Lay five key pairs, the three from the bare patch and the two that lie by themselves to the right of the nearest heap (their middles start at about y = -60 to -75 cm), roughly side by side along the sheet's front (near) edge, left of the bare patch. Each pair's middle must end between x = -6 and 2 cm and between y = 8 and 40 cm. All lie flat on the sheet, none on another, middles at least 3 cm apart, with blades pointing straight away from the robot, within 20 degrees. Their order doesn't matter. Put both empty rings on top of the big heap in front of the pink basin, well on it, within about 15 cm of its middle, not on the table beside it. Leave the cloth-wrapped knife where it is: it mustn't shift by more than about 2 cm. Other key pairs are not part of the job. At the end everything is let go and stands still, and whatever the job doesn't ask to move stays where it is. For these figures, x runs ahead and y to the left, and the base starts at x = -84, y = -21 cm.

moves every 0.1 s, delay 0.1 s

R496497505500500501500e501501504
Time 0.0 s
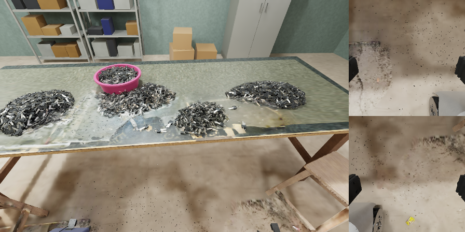C542 R610731304502587549600498499082e613646183 L392729308499586551600500501083e389646186 E500542

R485488518501500504500e502503513 L501498502
R470476533501500508500e504506526 L501498502
R457463545501499510500e507507540
R447450552500498512500e509506552
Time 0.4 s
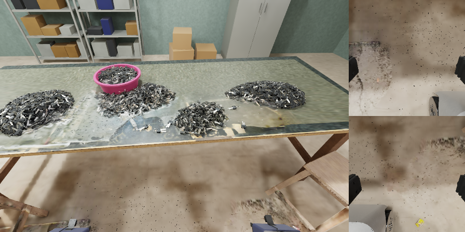C542 R601724313494587549600507499082e614647192 L392729308499586551600500501083e389646185 E500542

R441439552499497513500e510503562 L500499502
R439429548498496511500e512498568
R442422539496494509500e513492574
R449417530495494506500e514485577
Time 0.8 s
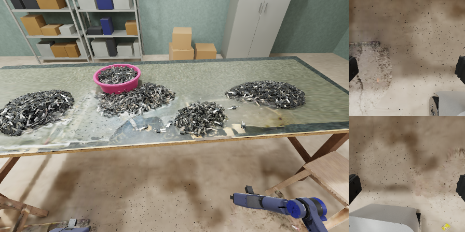C542 R572693334474587543596527503082e619646222 L392729308499586551600500501083e389646185 E500542

R459419516494494502500e515477576
R471421506494494498500e515470573
R484427497495496494500e515464568
R497433492496498491500e515460561
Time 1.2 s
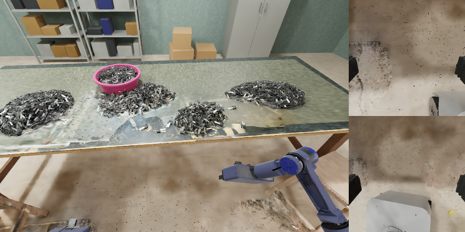C542 R559664336472591532596527506082e625637249 L392729308499586551600500501083e389646185 E500542

R508441489496500488500e514457554
R515448488497501487500e512457547
R519456489499502488500e511461536
R519464490500503489500e509467528
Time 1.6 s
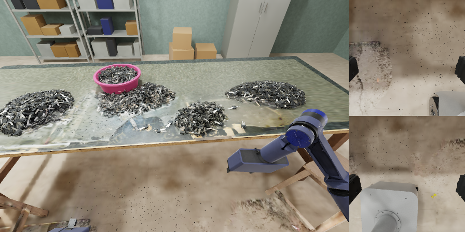C542 R563640330489596526599510503082e630620271 L392729308499586551600500501083e389646186 E500542

R515474493500502491500e506474520
R509485497500501495500e503485511
R503493500e502495503
R500498501
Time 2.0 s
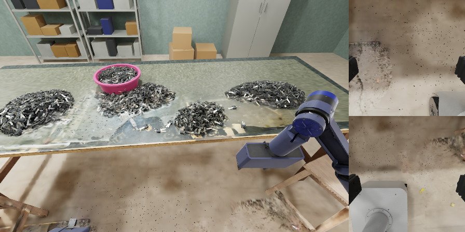C542 R569631328501597525600499500082e633610279 L392729308499586551600500501083e389646186 E500542

hold
hold
R499499501
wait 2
B504503504
B508505507
B513508509
B515510511
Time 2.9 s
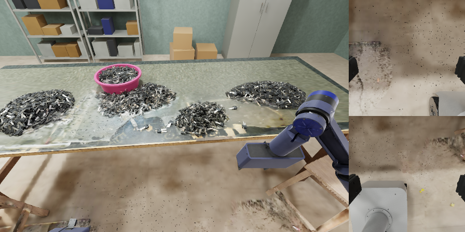C542 R568631329501597525600499500082e632610281 L391729308499586551600500502083e389646186 E500542

B516511511
B516511511
B516511512
B516511512
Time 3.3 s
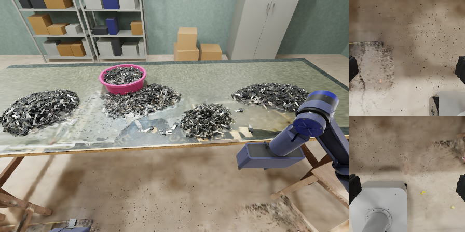C542 R569632332501597525600499500082e633611283 L392730312499586551600500501083e390647190 E500542

B516510511
B516510511
B516510511
B516511512
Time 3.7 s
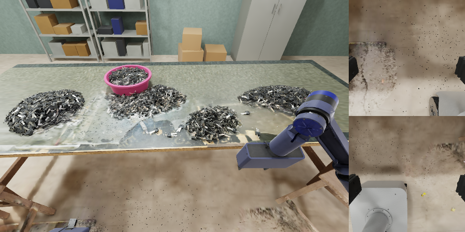C542 R567634327500597525600499501082e632613280 L391732306499586551600500503083e389649183 E500542

B516511512
B516511512
B516511512
B516511511
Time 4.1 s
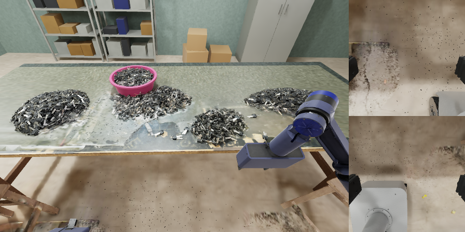C541 R566626330500597525600499502082e631605283 L389724307498586551600500504083e389641184 E500542

B516511511
B516510511
B516510512
B516510512
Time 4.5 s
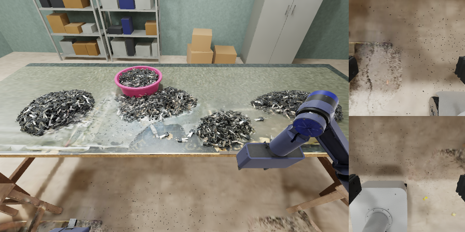C542 R568627329500597525600499501082e632606281 L391725308499586551600500502083e390642185 E500542

B516511512
B516511512
B516511511
B516511512
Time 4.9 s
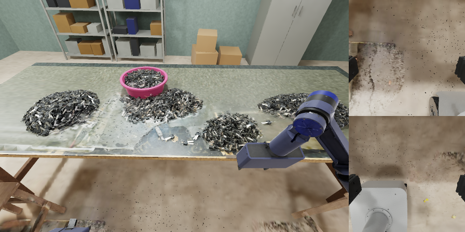C543 R568631325501597525600499500082e633611277 L392730305499586551600500502083e390646182 E500542

B516510512
B516510512
B516510512
B516511511
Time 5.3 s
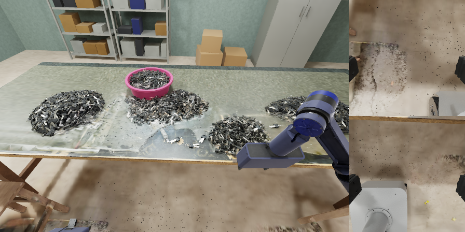C542 R567629327501597525600499499082e631609279 L390728308499586551600500501083e387644186 E500542

B516511511
B516511511
B516511512
B516510512
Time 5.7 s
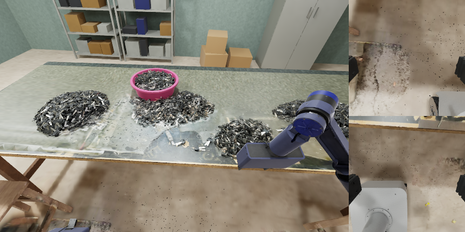C542 R567631323500597525600499501082e632611276 L390730301498586551600500503083e390646178 E500542

B516510512
B516510512
B515511511
B516511511
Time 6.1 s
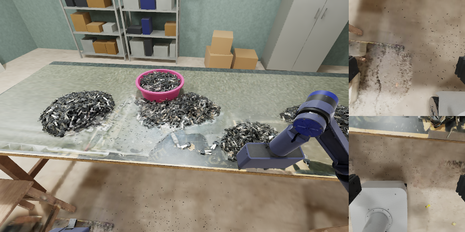C542 R569628332501597525600499500082e633608283 L392727311499586551600500502083e390643188 E500542

B516511511
B516510512
B516510512
B516510512
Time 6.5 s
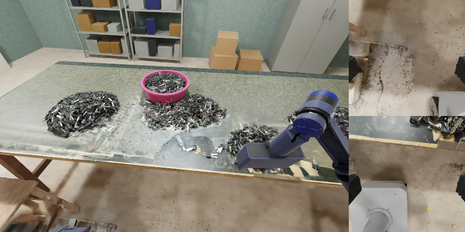C542 R570632327501597525600499500082e634611278 L393730307499586551600500501083e391647185 E500542

B516511512
B516511512
B516511512
B516511511
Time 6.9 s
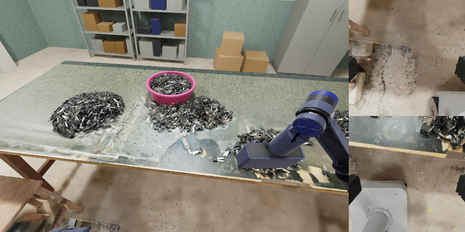C542 R566630328501597525600499499082e630609279 L389728309499586551600500501083e386645186 E500542

B516510512
B516510512
B516510512
B516510512
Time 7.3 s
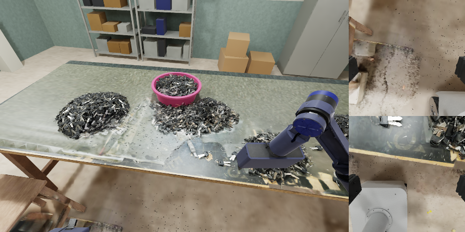C542 R568630329500597525600499502082e633610282 L392729306498586551600500503083e391645184 E500542

B516511511
B516511511
B516511511
B516511512
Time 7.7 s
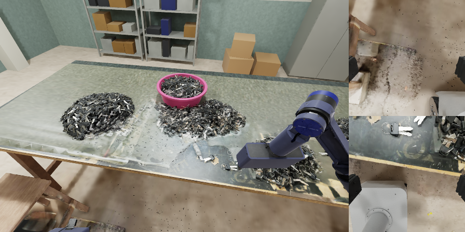C542 R565631326501597525600499501082e630610278 L389729306499586551600500502083e387646183 E500542

B516510512
B516510512
B516510512
B516510512
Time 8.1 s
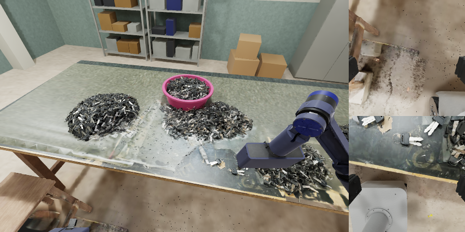C542 R568628327501597525600499500082e632608279 L391727308499586551600500501083e388643186 E500542

B516511512
B516511511
B516511511
B516510511
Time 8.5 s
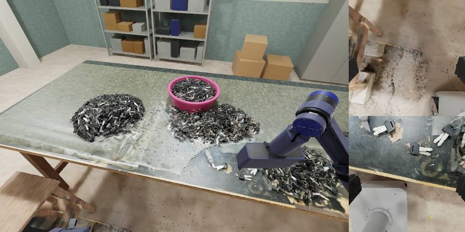C542 R567629328500597525600499501082e632608280 L391727307499586551600500502083e389644184 E500542

B516510512
B516510512
B517510512
B517510512
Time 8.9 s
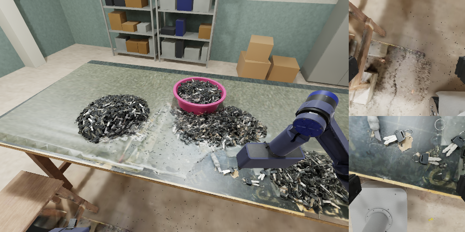C541 R569628331501597525600499500082e634608282 L393727311499586551600500502083e390643188 E500542

B517510511
B516511511
B516511511
B516511512
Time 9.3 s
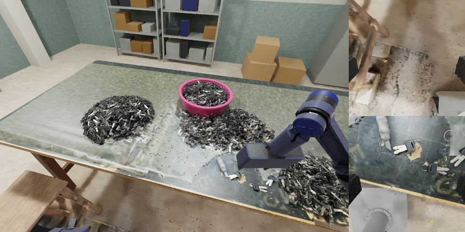C542 R567631326501597525600499499082e630611277 L390730308500586551600500500083e386646186 E500542

B516510512
B516510512
B516510512
B516510512
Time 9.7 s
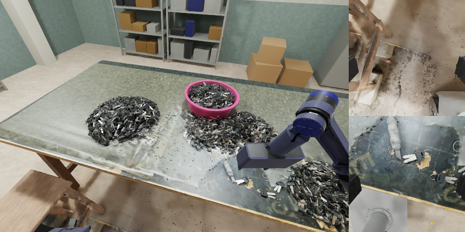C542 R566627330501597525600499500082e631607281 L390726310499586551600500502083e387642187 E500542

B516510512
B516510512
B516511511
B516511511
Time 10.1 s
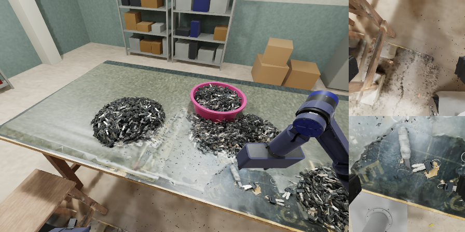C542 R572631331501597525600499500082e636610283 L395729312499586551600500501083e392646189 E500542

B517511511
B517510512
B517510512
B516510512
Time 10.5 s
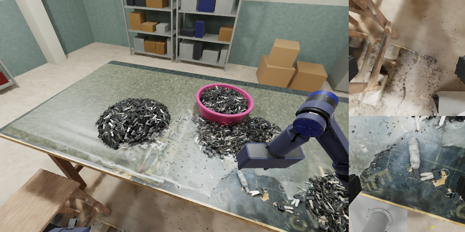C542 R568631323500597525600499501082e633610275 L392729302499586551600500502083e390646180 E500542

B512508509
B508505505
hold
hold
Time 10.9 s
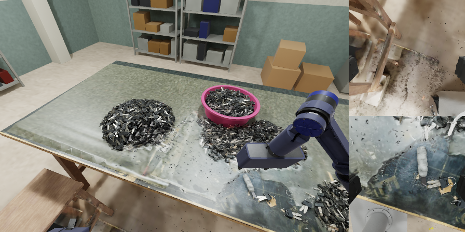C542 R567629327501597525600499500082e631608278 L390727308499586551600500501083e388644185 E500542

hold
hold
R496501501e499499501
R487505503498502502500e495497505
R476510505495504504500e491493509
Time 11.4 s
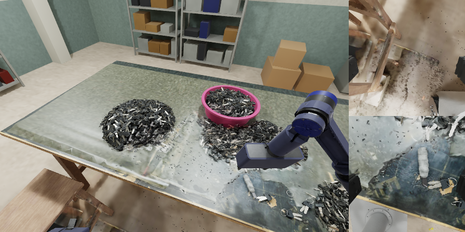C542 R568626326500597525600500500082e633605278 L392724305499586551600500502083e391641182 E500542

R467514506493505505500e486489513
R460517506491507505500e482486516
R457520506490510504500e479482519
R458522507491513503500e478478520
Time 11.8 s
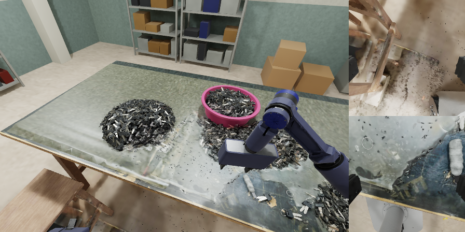C542 R551635329495599511599507486082e625598285 L392724305499586551600500502083e391641182 E500542

R461523508491514501500e477476519
R467524509492516500500e476475518
R474523512494517499500e478474516
R481521515496517497500e478474515
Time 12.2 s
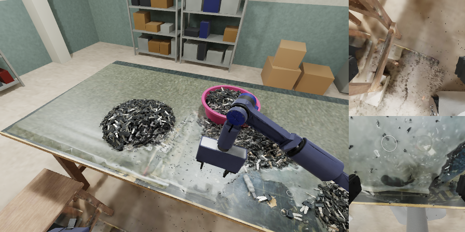C542 R536645333496600501592504461082e616588292 L392724305499586551600500502083e391641182 E500542

R488517517498517497500e481476512
R493513516499515497500e485480509
R498510513500511497500e488485506
R499504508501506499500e494491503
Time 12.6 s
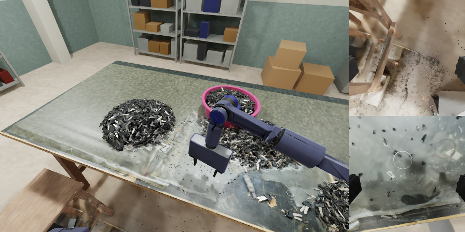C542 R533652340500600499581499441082e609580297 L392724305499586551600500502083e391641182 E500542

R500501504e498496501
hold
hold
hold
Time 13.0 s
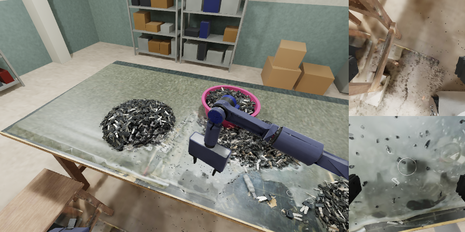C542 R533652341500600500580500439082e608579297 L392724305499586551600500502083e391641182 E500542

hold
R499506500500500500462
R499512500500500500462
R500514500500500499476
R500514500500500499492
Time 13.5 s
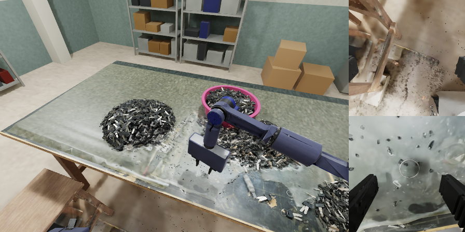C542 R533655341501600500579500439049e607580297 L392724305499586551600500502083e391641182 E500542

R499514500
R499514500
R500511500
R500507500
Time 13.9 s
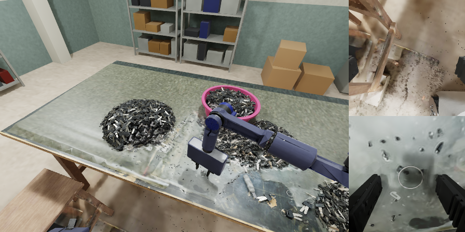C542 R532660341501600500579500439046e606582296 L392724305499586551600500502083e391641182 E500542

R499507500
R499506500
R500504500
R500502500499500500473
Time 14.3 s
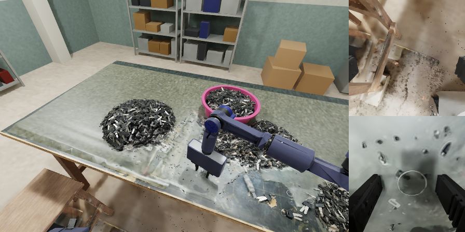C542 R532663341501600500579500439046e606583296 L392724305499586551600500502083e391641182 E500542

R500500500499500500473
R500500500500500500485
R500500500500500500493
R500500500500500500494
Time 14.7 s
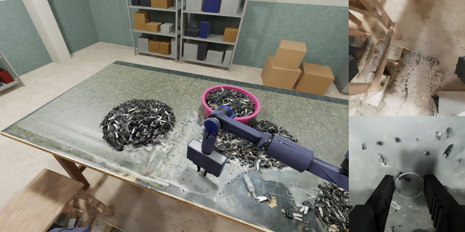C542 R532663342501600500579499439025e605583296 L392724305499586551600500502083e391641182 E500542

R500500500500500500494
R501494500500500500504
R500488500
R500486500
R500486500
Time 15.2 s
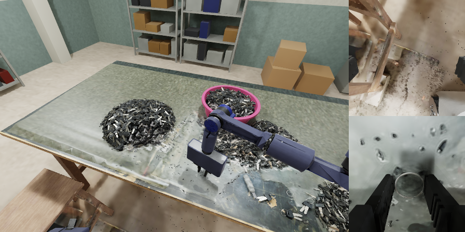C542 R532661341501600499580498440023e606582296 L392724305499586551600500502083e391641182 E500542

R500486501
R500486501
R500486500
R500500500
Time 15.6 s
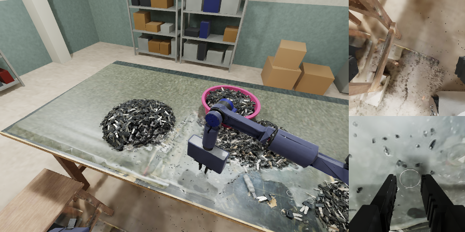C542 R532655341501600499580498440020e606580297 L392724305499586551600500502083e391641182 E500542

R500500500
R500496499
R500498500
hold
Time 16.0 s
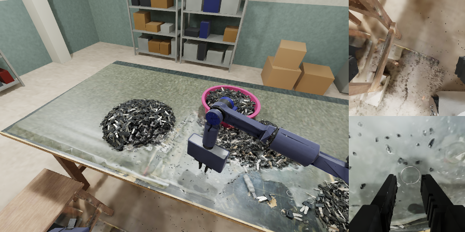C542 R532654341501600499580499439020e607579297 L392724305499586551600500502083e391641182 E500542

hold
R499504499500500500524
R499507497500500500524
R498507496500500500513
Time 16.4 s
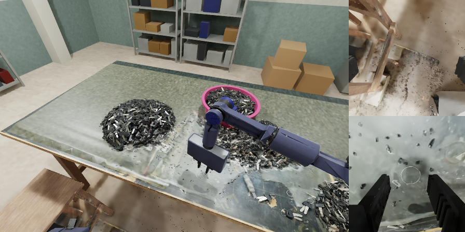C542 R532655340501600499579499439043e607579297 L392724305499586551600500502083e391641182 E500542

R498507496
R499506497
R499505497
R499503498
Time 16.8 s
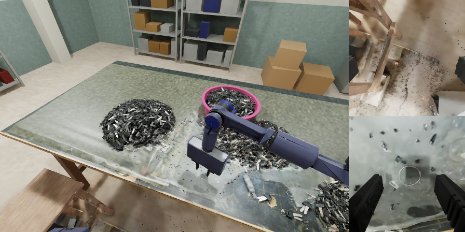C542 R532657339501600499579499439043e607581297 L392724305499586551600500502083e391641182 E500542

R500503500
R500505500
R500505500
R499504500
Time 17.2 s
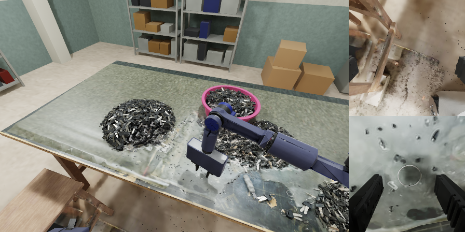C542 R531659339501600500579499439043e607581296 L392724305499586551600500502083e391641182 E500542

R500504500
R500503500
R500503500
R500503500
